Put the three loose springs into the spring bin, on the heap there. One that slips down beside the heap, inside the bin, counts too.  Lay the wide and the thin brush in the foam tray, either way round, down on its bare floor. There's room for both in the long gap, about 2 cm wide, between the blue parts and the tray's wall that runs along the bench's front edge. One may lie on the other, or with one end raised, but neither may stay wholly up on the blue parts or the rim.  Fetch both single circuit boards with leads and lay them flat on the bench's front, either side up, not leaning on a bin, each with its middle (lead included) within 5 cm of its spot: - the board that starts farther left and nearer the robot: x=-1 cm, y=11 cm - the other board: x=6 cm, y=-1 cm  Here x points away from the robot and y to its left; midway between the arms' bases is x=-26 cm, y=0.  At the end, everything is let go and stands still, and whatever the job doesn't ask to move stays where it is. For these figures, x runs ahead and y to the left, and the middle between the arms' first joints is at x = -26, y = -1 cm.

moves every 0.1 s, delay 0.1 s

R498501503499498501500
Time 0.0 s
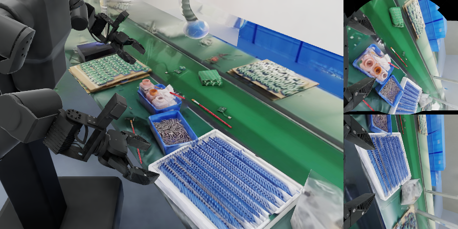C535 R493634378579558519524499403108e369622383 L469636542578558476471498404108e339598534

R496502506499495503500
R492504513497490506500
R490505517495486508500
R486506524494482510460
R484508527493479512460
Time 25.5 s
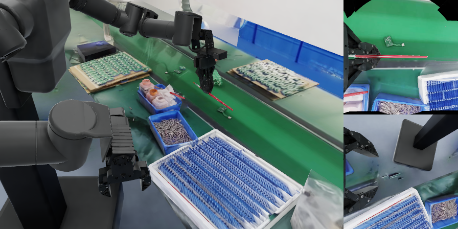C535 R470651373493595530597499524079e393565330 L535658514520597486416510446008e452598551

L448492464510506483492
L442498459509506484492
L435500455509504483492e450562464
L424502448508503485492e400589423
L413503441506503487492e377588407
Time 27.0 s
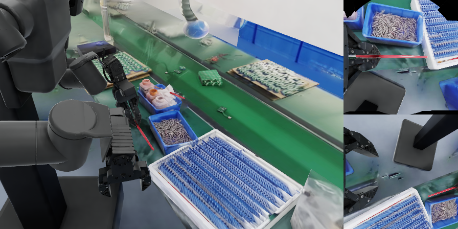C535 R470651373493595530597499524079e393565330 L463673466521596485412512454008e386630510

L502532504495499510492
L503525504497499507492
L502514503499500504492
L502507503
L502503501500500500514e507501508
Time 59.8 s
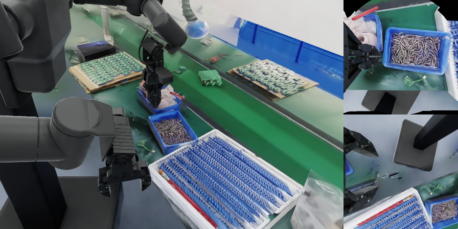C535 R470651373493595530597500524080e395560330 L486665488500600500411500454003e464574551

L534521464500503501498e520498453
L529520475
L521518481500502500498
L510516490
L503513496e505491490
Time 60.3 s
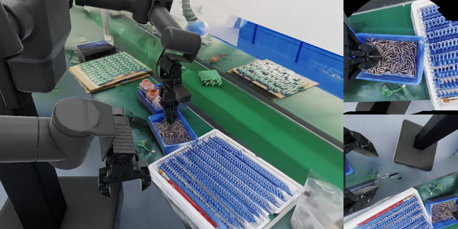C535 R470651373493595530597500524080e395560330 L498674475500600499409499457003e471575534

L500508500e504490495
L503501503
hold
hold
L500500500501500500516
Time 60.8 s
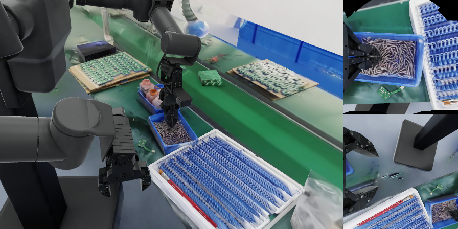C535 R470651373493595530597500524080e395560330 L498676475499600499410499457003e472573532

L500500500501500499516
L500500500501500499513
L500500500500500500505e502494499
Le501494499
hold
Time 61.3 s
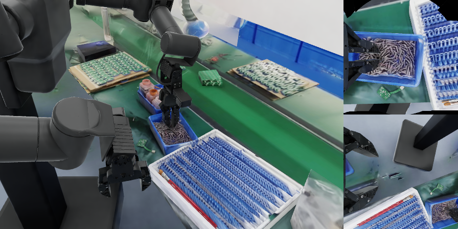C535 R470651373493595530597500524080e395560330 L499676475500600500410500457017e472572531

hold
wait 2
L499495499500501500500
L499490500
L496482503500504500500
L493476506500505500500e502477510
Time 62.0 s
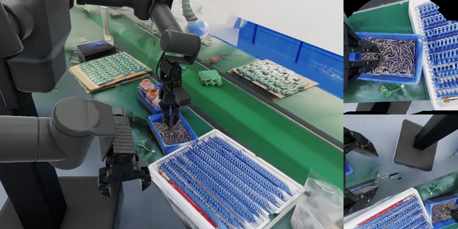C535 R470651373493595530597500524080e395560330 L497672475500600500409500460017e472569534

L482473511500507500500e499473519
L474474519500510499500
L462484525500512499517
L453492527500512500517
L448503529500512501513e486495532
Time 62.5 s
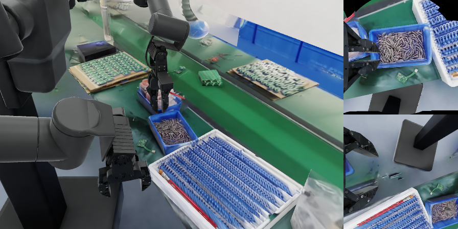C535 R470651373493595530597500524080e395560330 L482663484500600499403500476030e469562545

L449510529500513500505e485498530
L453519528501512500500
L456525524501511501500
L465527518500509501500
L473526512500507502500
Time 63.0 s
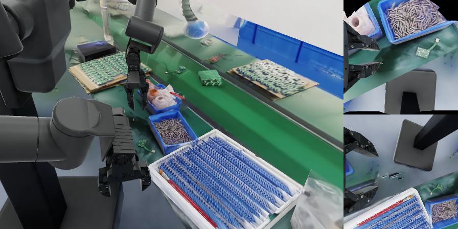C535 R470651373493595530597500524080e395560330 L461672497501600500400501496034e464564557

L484519507500504501500
L491514503500503501500
L497507501e502498497
L498503501e503496497
L501500502
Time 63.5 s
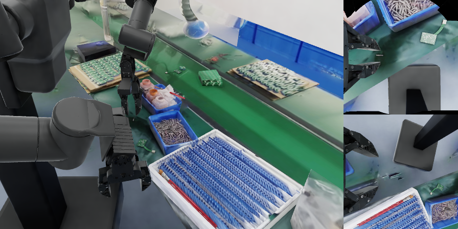C535 R470651373493595530597500524080e395560330 L457678498499600500400499501034e462567558

L501500501
hold
hold
L501504500500500500486
L501507500500501500486
L500511500500502500490
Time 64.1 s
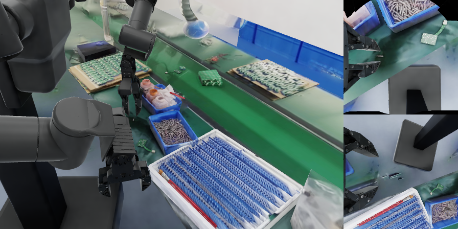C535 R470651373493595530597500524080e395560330 L457679498500600500400500502024e463567558

L500515500
L499515501
L498513501501501501500
L498509501
L499506500
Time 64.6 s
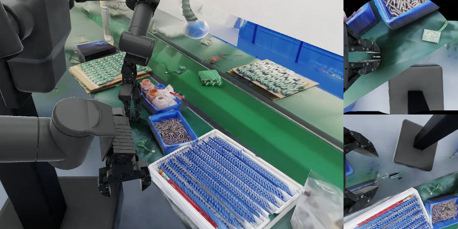C535 R470651373493595530597500524080e395560330 L457685498500600500400500504021e463570556

L499503500500500500479
L499501500500500500479
L500500500500500500486
hold
L500497500
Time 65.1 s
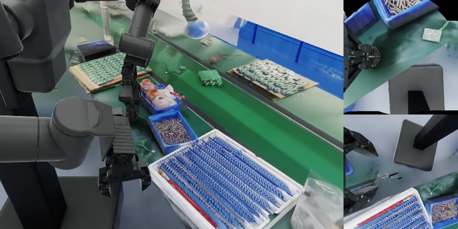C535 R470651373493595530597500524080e395560330 L457685498500600500400500504002e463570556

L499494500
L500485500
L501478500
L504475500
L504474500
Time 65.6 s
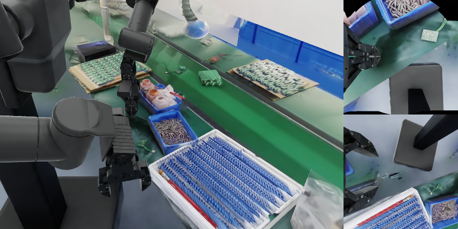C535 R470651373493595530597500524080e395560330 L457678498499600500400499504003e463567557

L503480500
L503486499
L501493500
L502497500e501494500
Le501495499
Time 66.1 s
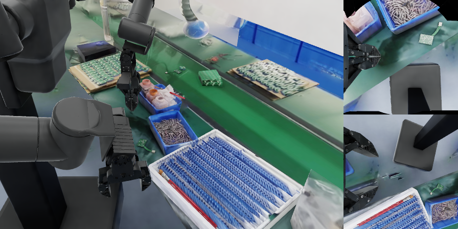C535 R470651373493595530597500524080e395560330 L457672498499600500400499504003e463562558

hold
hold
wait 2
L500495499499498500498
L501491499499496500498
L510485495498490499498
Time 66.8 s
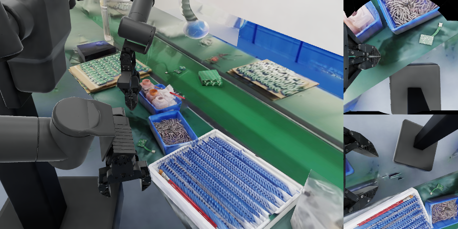C535 R470651373493595530597500524080e395560330 L457670498499600500400499501003e463561558

L517482492498486499498
L529482487497481498498
L536484483496477498498
L542490481496474497498
L544496479496474497498
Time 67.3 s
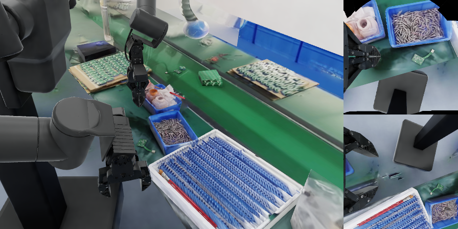C535 R470651373493595530597500524080e395560330 L469662491501600494406499466003e463558558

L542505480496474497498
L540511481496474497498
L535519483497474498498
L533523483497475498498
L524525487498479498498e501528492
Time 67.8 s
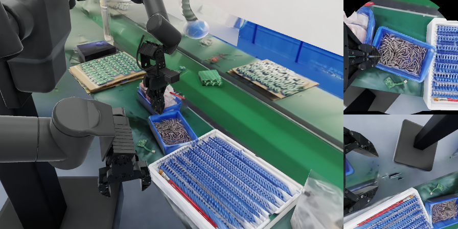C535 R470651373493595530597500524080e395560330 L490668480511599490431500427003e465563554

L518524491498482499498e498528494
L508519493498488500498
L504513497499493499498
L500507499
L500503500
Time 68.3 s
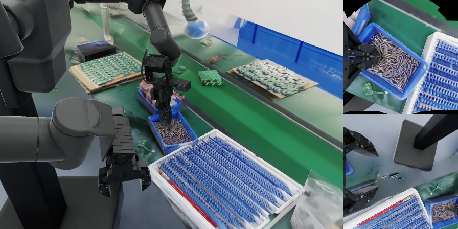C535 R470651373493595530597500524080e395560330 L495676478515598490446499416003e465571552

hold
hold
L501500501500500500516
L501499501500500501516
L501499501500500501513
L501499500500500500505
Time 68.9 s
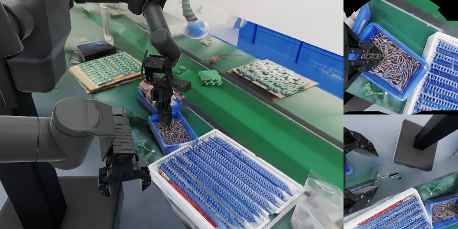C535 R470651373493595530597500524080e395560330 L495676478514599490446499416016e465571552

hold
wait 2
L500494499500499499500
L500488500
L501474500499497498500
L502464501498495497500
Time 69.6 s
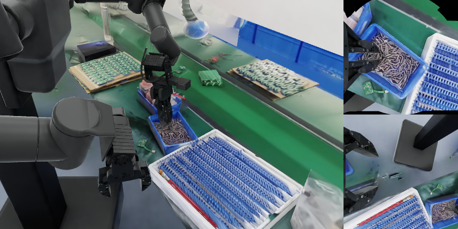C535 R470651373493595530597500524080e395560330 L494671478515598491448500414017e464570555

L502457505497493496500
L502455510498492495500
L503465524498490493500e475497534
L504475536497488492500e466503540
L502491554498485492540
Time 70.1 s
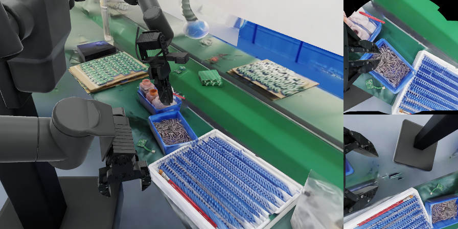C535 R470651373493595530597500524080e395560330 L496652487527596490464501407017e453565568

L502498562498484491540
L500504568498483492531
L499505568498483492512
L500505569498482491500e440500527
L500505569498482491500e442498521
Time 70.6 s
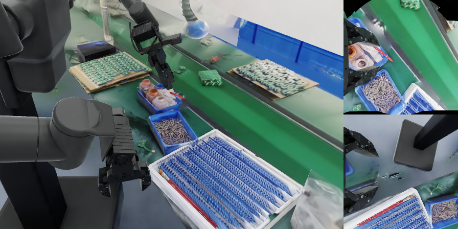C535 R470651373493595530597500524080e395560330 L500652521546589498493501400057e428564586

L500508569499483493500
L500510568500484494500
L502513569501484495500
L501517570501483497500
L502519569501484498500
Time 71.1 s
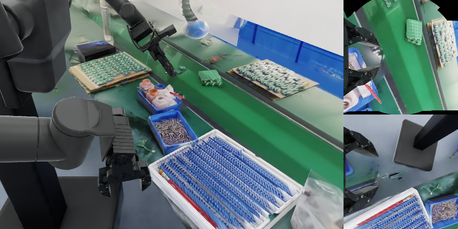C535 R470651373493595530597500524080e395560330 L502656555555583512522499402057e409562592

L503521569501484498500
L503521570502484498500
L502521570502484499500
L502521569501484499500
L503521568501485498500
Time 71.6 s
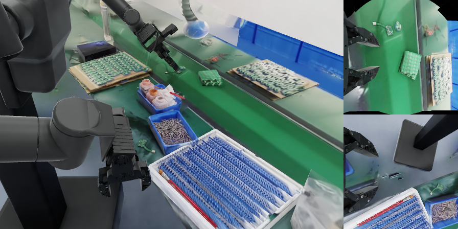C535 R470651373493595530597500524080e395560330 L506665589553580528548499412057e407563592

L504521566502485498500
L504522564502486499500
L506520553501489500500
L505518545500490501500
L505513528500494501500e509515496
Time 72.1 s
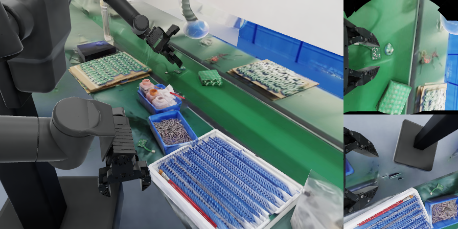C535 R470651373493595530597500524080e395560330 L509675618547578541567499426057e414567591

L503509517500497501500e504513497
L499507508
L497504504
hold
hold
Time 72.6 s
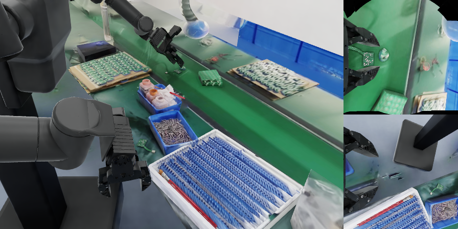C535 R470651373493595530597500524080e395560330 L510677622545579542569499427057e416571589

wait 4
L500503497
L500506495500501500500
L500510491500502500500
L499514490500503500500
L499515492
L499514496
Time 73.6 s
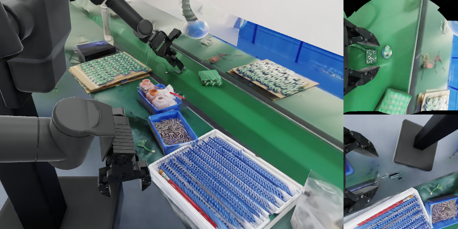C535 R470651373493595530597500524080e395560330 L510682619547579540567499425057e417573589

L500509499
L499506500
L499503500501500500460
L499502500501500500460
L500501499500500500460
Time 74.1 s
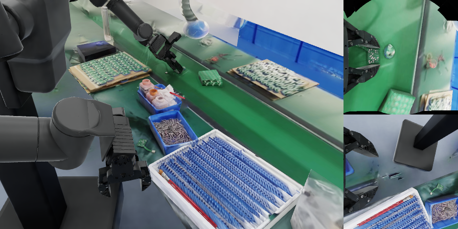C535 R470651373493595530597500524080e395560330 L510684619547579541567499426042e418574588

L500500499500500500460
L500497499500500500460
L500494499500500500460
L500485500
L501477500
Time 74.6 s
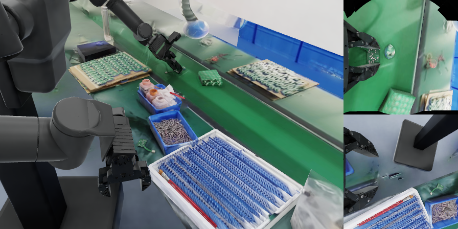C535 R470651373493595530597500524080e395560330 L509682618546579541567499425042e417573589

L503473501
L503472500
L502478500
L502484499
L501492499
